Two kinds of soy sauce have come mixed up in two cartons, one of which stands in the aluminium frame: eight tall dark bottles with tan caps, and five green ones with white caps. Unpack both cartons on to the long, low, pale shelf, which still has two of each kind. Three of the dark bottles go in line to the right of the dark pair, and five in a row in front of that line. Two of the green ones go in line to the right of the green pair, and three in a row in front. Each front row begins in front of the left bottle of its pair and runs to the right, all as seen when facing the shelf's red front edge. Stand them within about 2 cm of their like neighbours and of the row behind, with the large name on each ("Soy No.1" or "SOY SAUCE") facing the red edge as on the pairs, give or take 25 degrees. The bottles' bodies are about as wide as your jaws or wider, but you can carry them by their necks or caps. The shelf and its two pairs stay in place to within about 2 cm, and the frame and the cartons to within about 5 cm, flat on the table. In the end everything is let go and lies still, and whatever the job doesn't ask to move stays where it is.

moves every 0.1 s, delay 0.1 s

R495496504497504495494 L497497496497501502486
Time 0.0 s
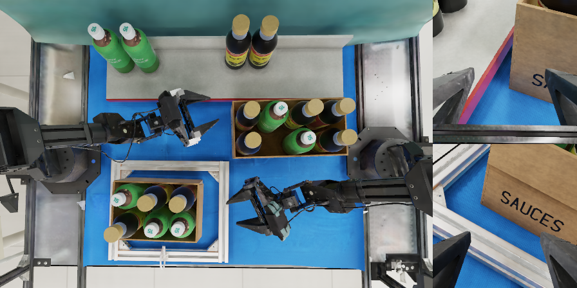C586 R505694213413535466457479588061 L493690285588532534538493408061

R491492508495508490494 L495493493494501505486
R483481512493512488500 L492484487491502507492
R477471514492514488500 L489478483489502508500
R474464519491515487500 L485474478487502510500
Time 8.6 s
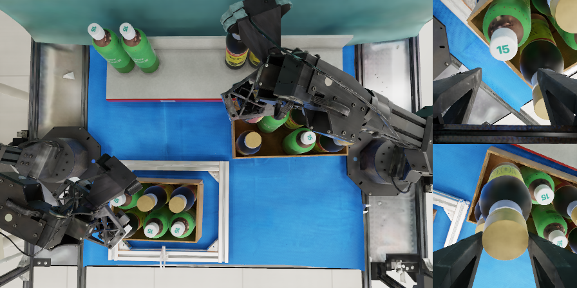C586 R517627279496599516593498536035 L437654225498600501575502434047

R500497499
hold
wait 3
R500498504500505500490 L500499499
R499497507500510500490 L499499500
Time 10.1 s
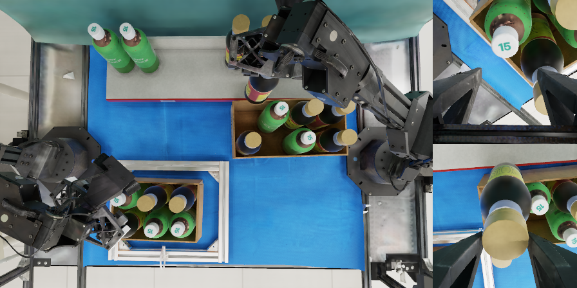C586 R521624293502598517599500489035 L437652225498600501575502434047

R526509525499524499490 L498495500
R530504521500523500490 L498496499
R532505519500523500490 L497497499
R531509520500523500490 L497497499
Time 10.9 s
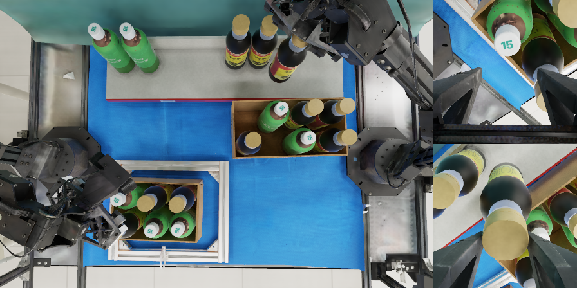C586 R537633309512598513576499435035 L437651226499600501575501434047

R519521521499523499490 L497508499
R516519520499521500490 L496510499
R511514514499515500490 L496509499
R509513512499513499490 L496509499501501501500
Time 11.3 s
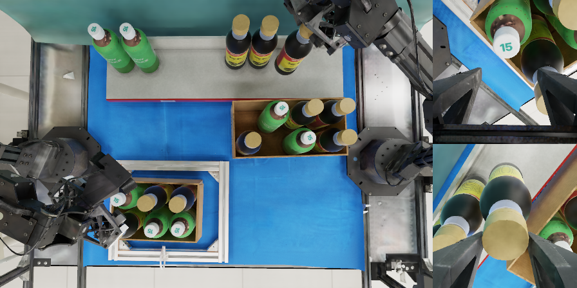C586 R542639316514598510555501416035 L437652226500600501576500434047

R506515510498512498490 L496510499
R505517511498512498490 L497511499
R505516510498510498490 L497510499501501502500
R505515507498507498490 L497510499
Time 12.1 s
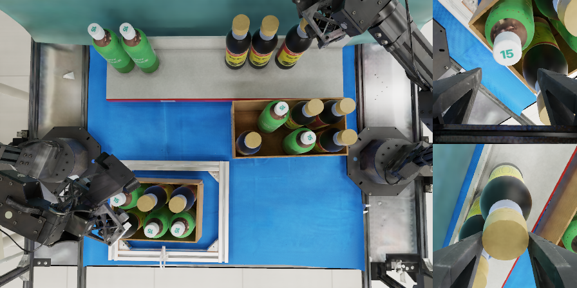C586 R543644321516599507537501407035 L437657226499600501575501434047

R504513504498504498490 L497511499
R504510502498503498490 L497507499
R504508501498502498490 L497506499
R504508501497501498490 L497505499
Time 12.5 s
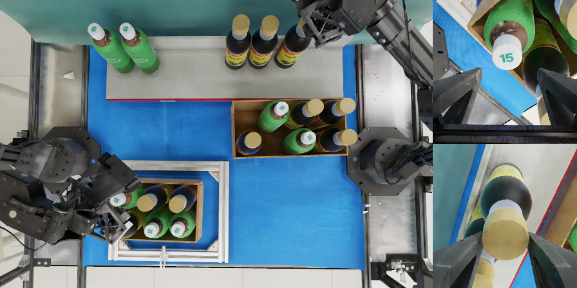C586 R543645322516599507534501406035 L437658226499600501575501434047

R504507501497501498490 L497505499
R505507501498501498490 L497504499
R504506501 L497503499
R502504500 L498502499
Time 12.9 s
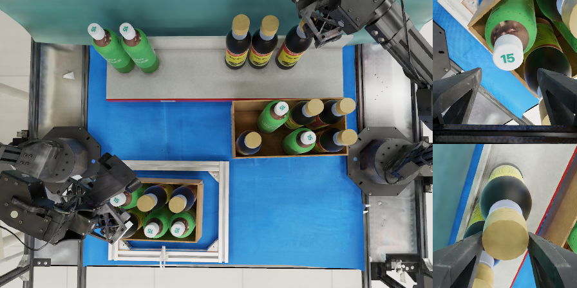C586 R544646322517598506533500406035 L436659226499600501575502434047

hold
hold
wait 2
R500503500 L500512500
R499508500 L500524499
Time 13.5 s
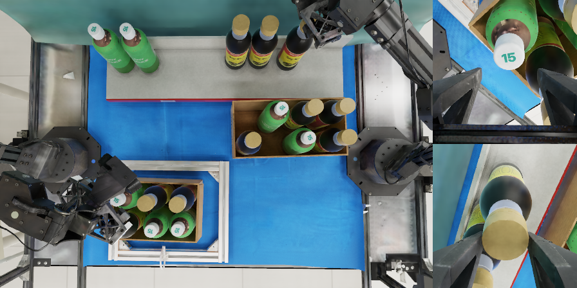C586 R544647322517598505533499406035 L436660226498600502575502434047

R500510501 L500529498
R500510500 L500530499
R500506500 L500523500
R500502499 L500517500
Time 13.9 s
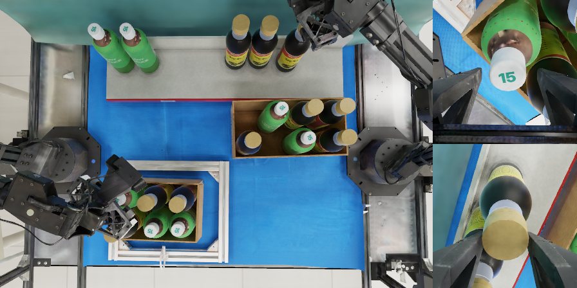C586 R544651322518598505534498406035 L436670225498600502575502434047

R501500499500500500520 L500510500500499500460
R500500499500500500520 L500504500500499500460
R500500499500501500517 L500501500500500500466
L500501500500500500472
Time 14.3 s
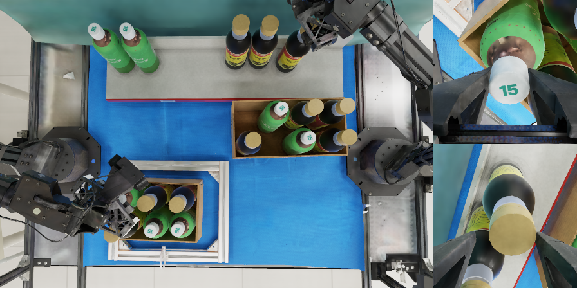C586 R544651322518598505534499406054 L436673225498600502575502434028

L500501500500500500472
L500501500500500500472
hold
R500487499 L500496500
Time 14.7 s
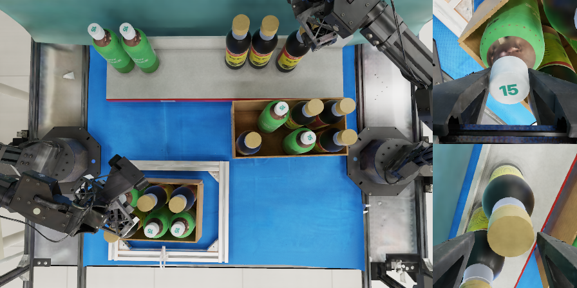C586 R544651322518598505533499406054 L436673225498600502575502434028

R500474499 L500492500
R499463500 L500479500
R499461501 L501465500
R499470501 L503454499
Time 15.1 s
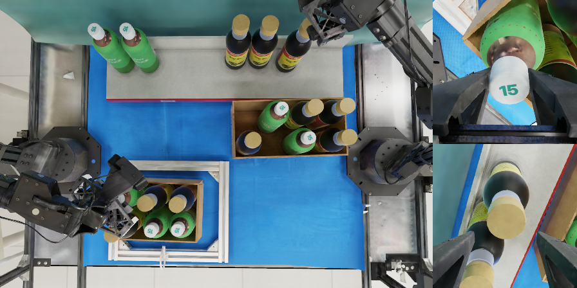C586 R544642322517598505532499405054 L435670226496600503575504434028

R499480501 L503450498
R498488501 L502454499498500497490
R498495502 L502453499498500497490
R498499502 L502453499498500497490
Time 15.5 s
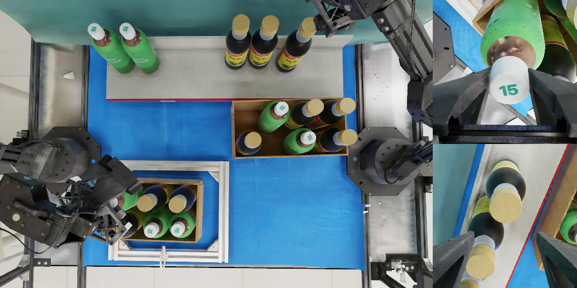C586 R544634322518598505532499405054 L435657226496600503575505434028

R498501502 L502456499498500497490
R498502502 L502469499
R498502502 L502474500
R498502502 L502475500
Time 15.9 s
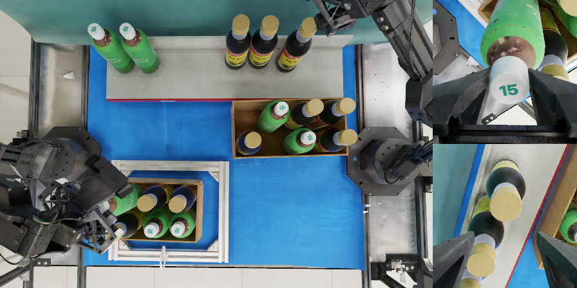C586 R544633322518598505532499405054 L435646225496600502575504434028

R499502501 L502475500
L502478500
L502481500
L501482500
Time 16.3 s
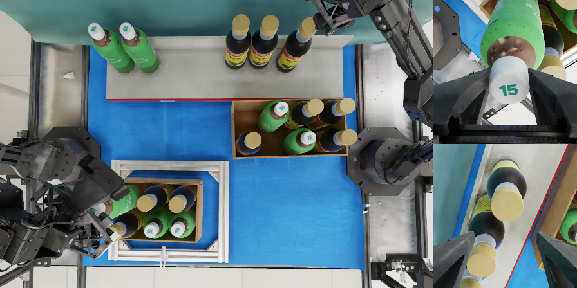C586 R544634322518598505533499406054 L435641225496600502575504434028

L501483500
L501483500
L502483500
L502486500
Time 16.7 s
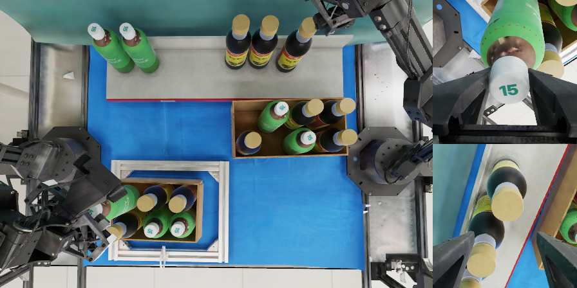C586 R544634322518598505533499406054 L435638225496600502575504434028

L501489500
L501491500
L501491500
L501492500
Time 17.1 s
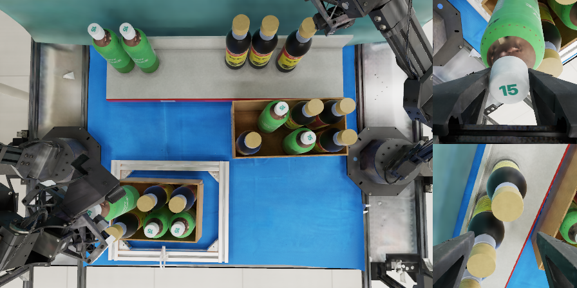C586 R544634322518598505533499406054 L436637225496600502575504434028

L501492500
L501494501
L500496501
L500497501
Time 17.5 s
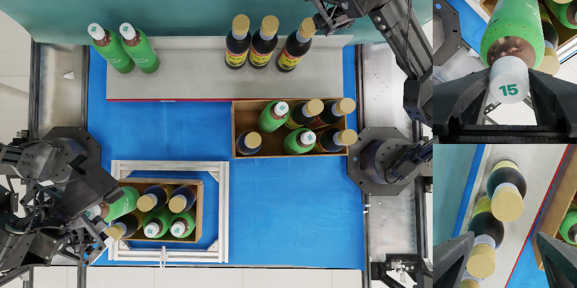C586 R544634322518598505533499406054 L436635225497600501575503434028

hold
hold
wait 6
R500499500 L498501504501504500490
R501499500 L496501507500508499490
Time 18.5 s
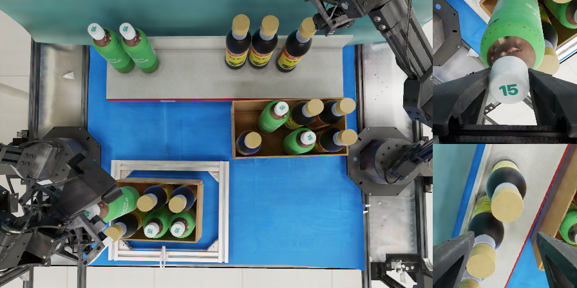C586 R544634322518598505533499406054 L436634225498600501574502433028

R501498500 L496502516500513500490
R501497500501499501500 L497505524501515501490
R501496500 L503507533501515501490
R502495499 L507508537501515501490
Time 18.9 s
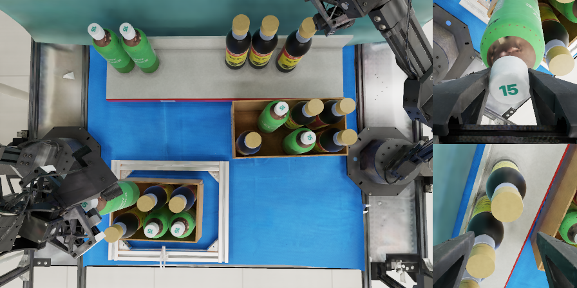C586 R544634322518598505533499406054 L435634231500600501561500421028

R502495499 L506507527501509501490
R502494499 L508508526501507502490
R503493498502500502500 L510508529501510502490
R503493499 L512509532501508502490
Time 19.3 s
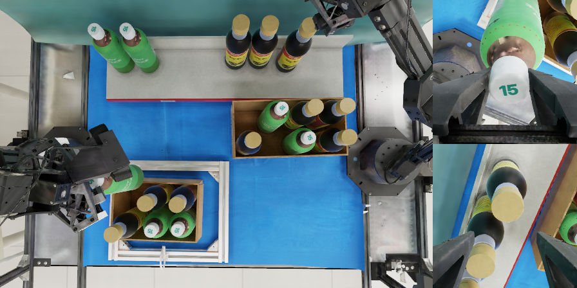C586 R544634322518598505534499406054 L438635242501600501548501412028

R503493499 L514510535500507502490
R503493498 L516510535500508501490
R503492498 L518510537500509501490
R503492498 L513506524500505500490
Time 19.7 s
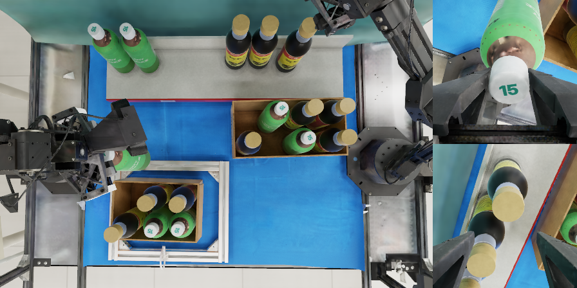C586 R544634322517598506534500406054 L443638256500600501536501407028

R503493498 L512506525500506500490
R504493498 L514506529500509500490
R504492498502500502500 L517508536500510501490
R502495498 L513507528500506501490
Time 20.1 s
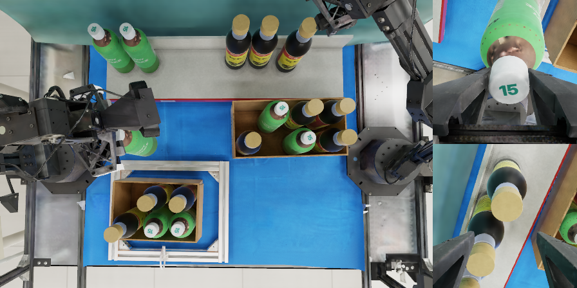C586 R544633322517598506534500406054 L446639264500600501527501404028

R501499499 L513507528500507500490
R501500500 L514508531500510500490
R501501500 L515509537500511500490
L511507528500508500490
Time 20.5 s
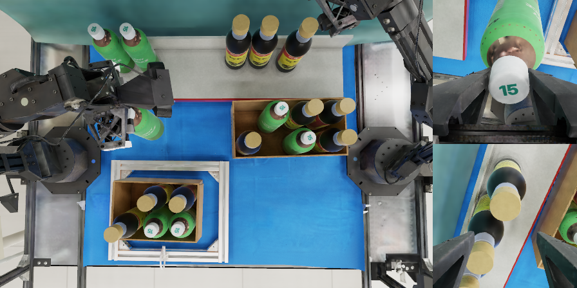C586 R545632321516598507534501406054 L451641275499600501516501401028

R501501500 L511507528500508499490
L513508531500511500490
R501502500 L514509537500512500490
R501502500 L510507528499508500490
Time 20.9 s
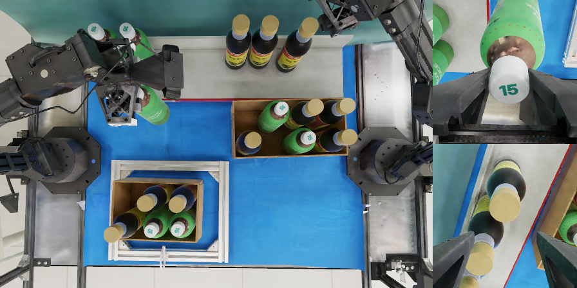C586 R545632321516598507534501406054 L455644288499600501500501400028

R501502500 L509507529500509499490
R500503500 L511509531500511499490
R500504500 L512511537500513499490
R500503501 L508507526500508499490
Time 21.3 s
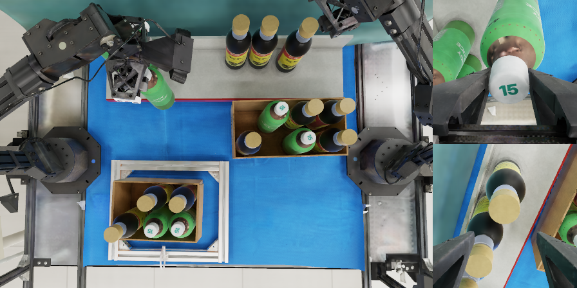C586 R545633321516598507534501406054 L458648299499600501486501401028

R500505501499500500500 L507508527500508499490
R500506500 L509509530500512499490
R500507500 L509510533500513499490
R499507500499500500500 L506510532500511499490
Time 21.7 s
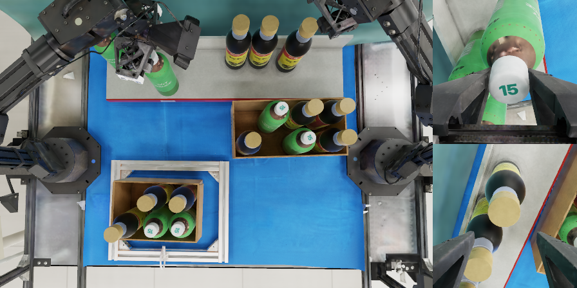C586 R545635321517598507535500406054 L460651309500600501473500404028

R499508500 L505508527500509499490
R499508501499500499500 L505507522500508499490
R499506501 L504505518500507499490
R499504500 L503503510500504499490
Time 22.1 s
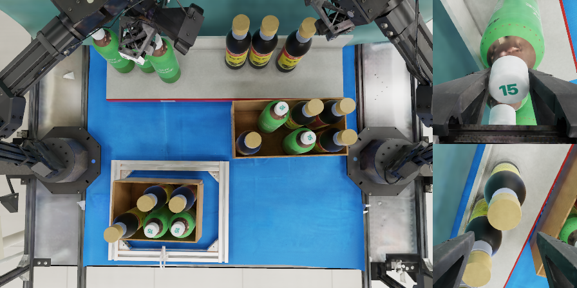C586 R545637321517598506535500406054 L461654318500600500463500407028

R499506500 L503502507500503499490
R499508500 L502502507500504499490
R499508500 L502503507500504499490
R500507500 L501502507500503499490
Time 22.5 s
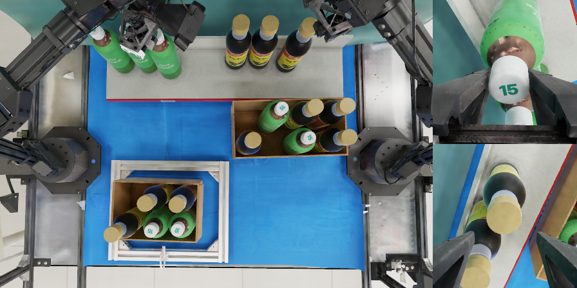C586 R545640322518598506535499406054 L461656321499600500458500409028

R499506500 L501502507500502498490
R499506500 L502502506500503498490
R499505499 L502501506500503498490
R500503499 L502500503
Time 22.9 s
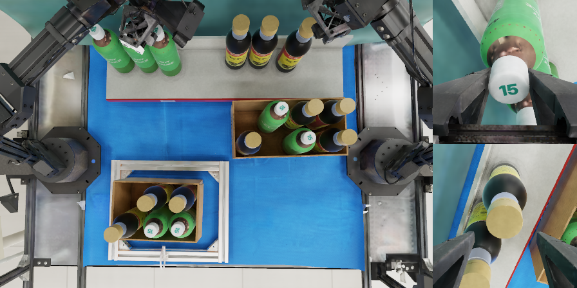C586 R545641322518598506535499406054 L461658323500600500455500411028

L502498501
L502497499
L502498499
L502498499
L501497499
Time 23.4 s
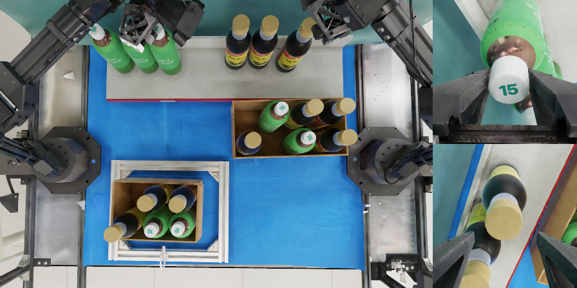C586 R545642321518598506535499406054 L461658324500600500454500411028

L501498499
L501498499
L501498499
L500498499
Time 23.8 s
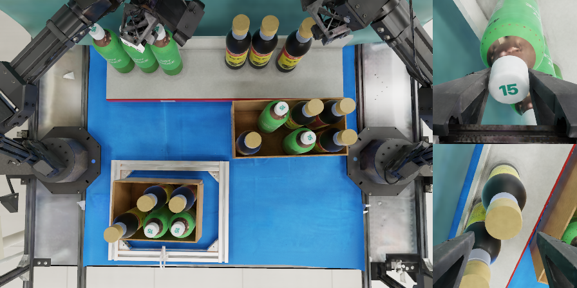C586 R545642321518598506535499406054 L462658324501600500454500411028

L500498499
L500498499
L500498499
hold
R500511501
R500521501499501500500
R500527501 L499504500
R501527501 L499508500
R501520501 L499511499
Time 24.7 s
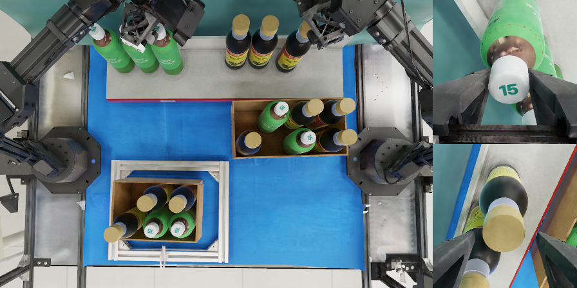C586 R545649321518598505534498406054 L462658324501600500454501411028

R500514500 L498512498
R501507500 L498510498
R501504500 L498508498
R500501500500500500460 L498505498500499501520
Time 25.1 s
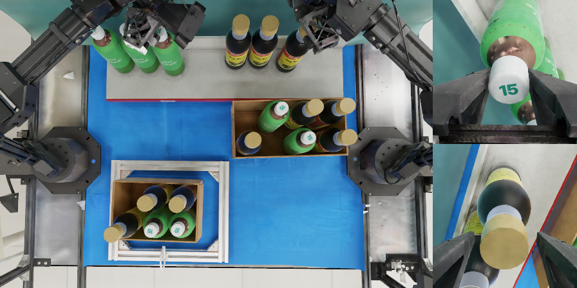C586 R545654322518598505534498406054 L462661324502600500454501411028

R500501500500500500460 L498505498499500501520
R500500501500500500460 L498504499499500501517
R500500500500500500466 L498506498
R500500500500500500467 L498507498
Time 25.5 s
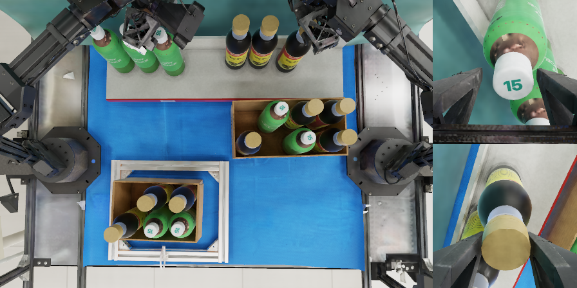C586 R545654321518598505534498406035 L462661324503600501454502411046

R500500501500500500467 L498506498
L498505499
R500495500 L499491500
R500491501 L500479500
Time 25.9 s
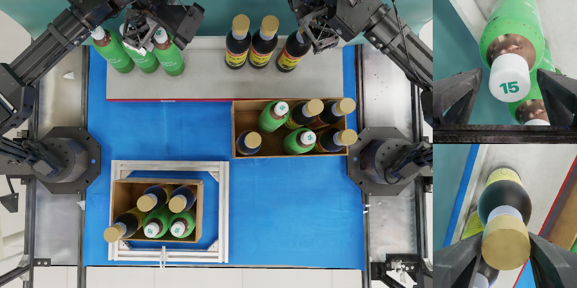C586 R545654321518598505534498406035 L462661324501600500454500411046

R500491501 L501479502
R499490502 L501480502
R498491502 L502481503
R498490502 L502483503
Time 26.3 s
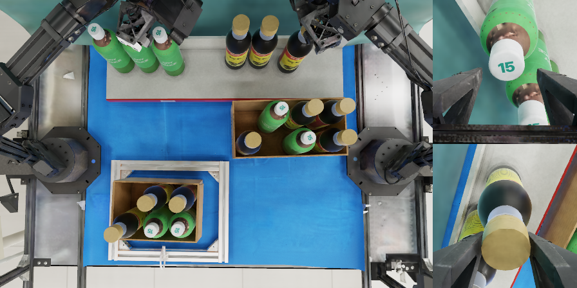C586 R546652321518598504533497406035 L461654323501600500454501411046

R498491503 L503486502
R498493503 L502489502
R498495503 L502494502
R498491503 L502491503
